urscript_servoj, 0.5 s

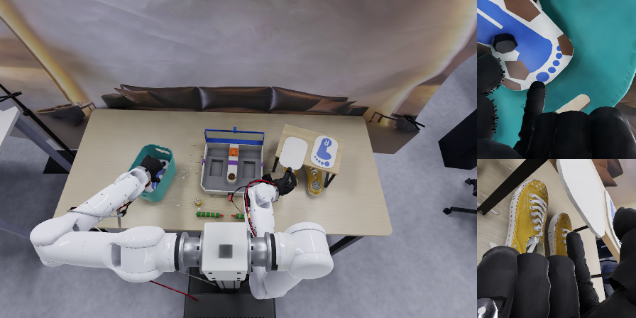R joints -104 -106 80 -109 23 2 -76, 412 -275 168, 85 -48 21, -8 28 96, 35, tips -47 -122 198, -26 -164 198, -42 -128 96, -29 -131 86, -8 -124 84. L joints 59 -11 -24 -105 51 7 -6, 438 351 109, -1 0 -100, 99 -12 -1, 35, tips -20 130 202, -13 170 188, -28 134 93, -16 135 89, 2 128 78. Camera -147 -24 1279, 49 -2 -87, -2 -100 1
servoj([-1.8213, -1.8486, 1.3998, -1.9101, 0.3996, 0.0319, -1.3334]) # right
rq_move(158) # right
set_thumb([-0.047, -0.122, 0.198]) # right
set_index([-0.026, -0.164, 0.198]) # right
set_middle([-0.042, -0.128, 0.096]) # right
set_ring([-0.029, -0.131, 0.086]) # right
set_little([-0.008, -0.124, 0.084]) # right
servoj([1.0262, -0.1987, -0.4264, -1.8242, 0.8902, 0.1227, -0.0972]) # left
rq_move(162) # left
set_thumb([-0.020, 0.130, 0.202]) # left
set_index([-0.013, 0.170, 0.188]) # left
set_middle([-0.028, 0.134, 0.093]) # left
set_ring([-0.016, 0.135, 0.089]) # left
set_little([0.002, 0.128, 0.078]) # left

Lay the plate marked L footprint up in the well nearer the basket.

servoj([-1.7479, -1.8396, 1.4414, -1.8568, 0.4214, 0.0521, -1.3266]) # right
rq_move(160) # right
set_little([-0.008, -0.124, 0.083]) # right
servoj([0.9865, -0.1233, -0.4664, -1.9090, 0.8370, 0.0909, -0.1512]) # left
rq_move(155) # left
